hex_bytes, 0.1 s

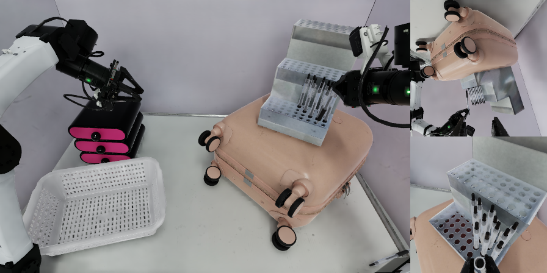R 306 263 480, -17 47 86, 98 1 19, 9. L -174 344 568, 82 56 12, 1 -23 97, 22. Camera 685, 1 65 76, 100 -2 0

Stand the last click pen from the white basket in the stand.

7E37FF8228027DA801FED800800800800800800BF4
